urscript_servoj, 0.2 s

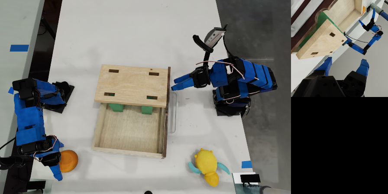R joints 1 -63 39 54 45, -17 -107 189, -5 88 -48, -69 32 65, 57. L joints 60 16 -8 87 4, -209 246 52, 8 2 -100, 95 30 9, 88. Camera -252 -31 635, 39 2 -92, 4 -100 -1
servoj([0.0100, -1.1039, 0.6724, 0.9350, 0.7866]) # right
rq_move(127) # right
servoj([1.0510, 0.2823, -0.1363, 1.5114, 0.0643]) # left
rq_move(57) # left

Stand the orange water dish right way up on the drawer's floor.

rq_move(124) # right
servoj([1.0521, 0.3228, -0.0529, 1.4132, 0.0656]) # left
rq_move(55) # left
